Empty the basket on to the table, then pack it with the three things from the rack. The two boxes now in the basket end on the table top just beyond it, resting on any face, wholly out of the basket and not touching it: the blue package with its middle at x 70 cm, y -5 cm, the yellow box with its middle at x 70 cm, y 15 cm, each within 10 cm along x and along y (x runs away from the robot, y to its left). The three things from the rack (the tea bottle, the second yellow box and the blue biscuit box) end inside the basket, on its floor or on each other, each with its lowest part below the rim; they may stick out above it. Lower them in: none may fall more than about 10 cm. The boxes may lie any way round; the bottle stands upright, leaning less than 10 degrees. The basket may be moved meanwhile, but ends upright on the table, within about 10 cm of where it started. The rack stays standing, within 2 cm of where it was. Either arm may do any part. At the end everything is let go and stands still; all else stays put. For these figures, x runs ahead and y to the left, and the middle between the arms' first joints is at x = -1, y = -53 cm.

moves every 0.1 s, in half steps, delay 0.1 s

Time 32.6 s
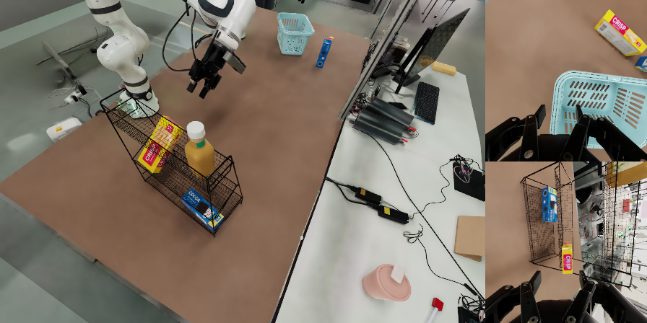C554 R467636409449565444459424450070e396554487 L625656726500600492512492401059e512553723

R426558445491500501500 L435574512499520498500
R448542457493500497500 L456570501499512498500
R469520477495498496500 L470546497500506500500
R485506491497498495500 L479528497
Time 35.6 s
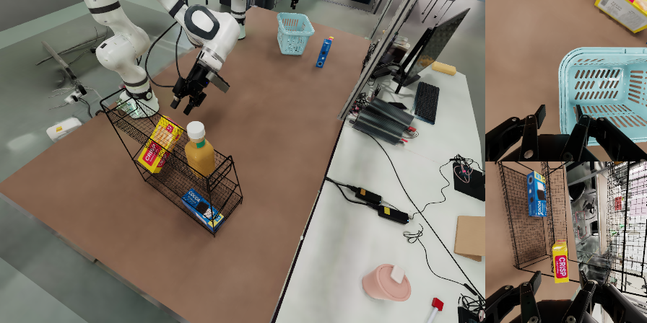C554 R457645401449563442458422453070e393554487 L617667728500600491503491400059e508553724

R460554454 L501592490
R452566445 L503594489
R447572441 L504584488499496503500
R459562453 L506552487497496502460
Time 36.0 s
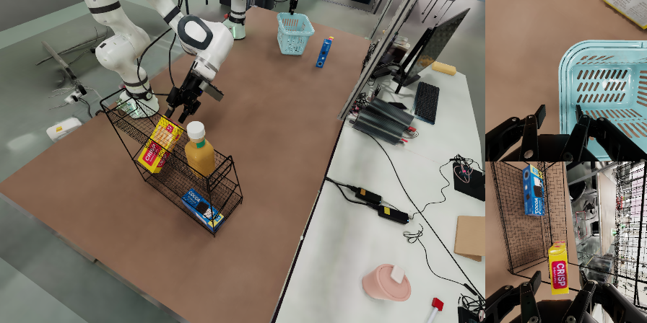C554 R451651395449563442458423453070e393554486 L616678728501600492503492400059e511553724

R471548464 L509526485497498502460
R488528481501502502460 L509506485496498500460
R502512492499500503460 L509498485496498500460
R508504497498500501460 L509496485496498500465
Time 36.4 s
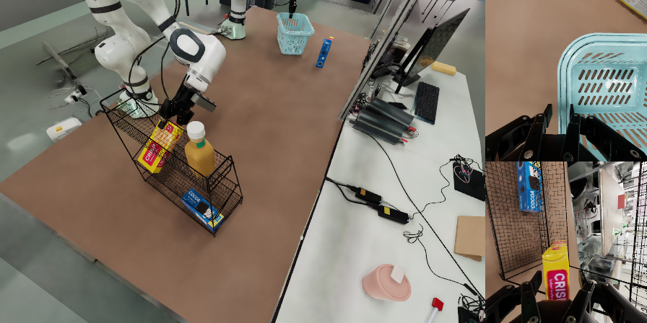C554 R446658390449563442458423452062e393554484 L616683728501600493504493400030e515553723

R511500498498500501460 L508496486496498500476
R510500501498500501460 L508494486496498500482
R510500501499500503463 L508494486496498500482
R508498502499502503469 L503488479496500500482
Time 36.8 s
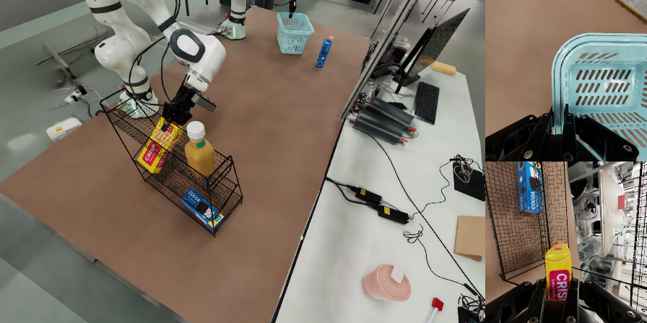C554 R446658390449564442458423452030e394554484 L616682728501600493504493400019e515553723

R508498502499502503471 L499482472496502500490
R514486508499502503472 L481476451496504500490
R518476514499502503472 L465472428496508500490
R536446532 L434474393496508500490
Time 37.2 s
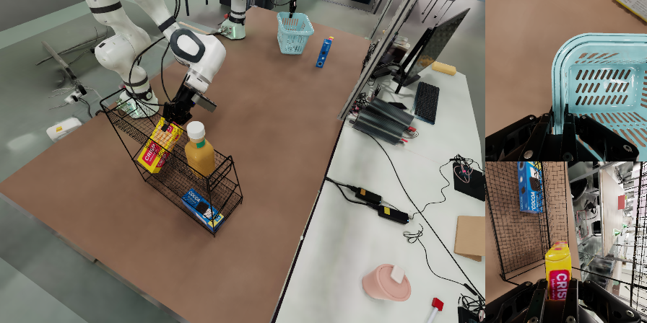C554 R447658390449564442458423452028e393554485 L616682725501600493501493400019e513553723

R550418551 L411476367497506502490
R571388581 L397480341497506502490
R584368601 L392480325494506501490
R583368604503502505490 L400482312494506501490
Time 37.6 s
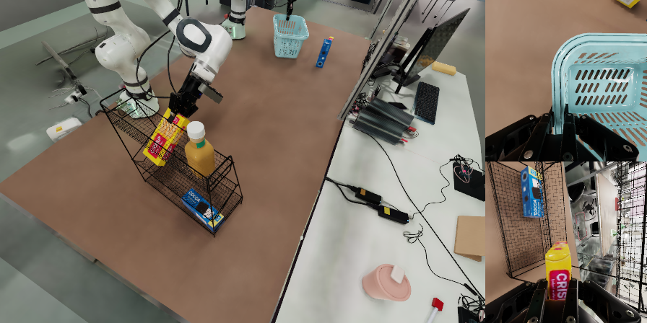C554 R454649396450563440457422454028e393554486 L606681709500600494495494400019e505553723

R576378596506502506490 L414482308494508501490
R555410574507502507490 L427484306495508503490
R538436554507502507490 L437484304495510503490
R518462533508502509490 L445488301495510503490
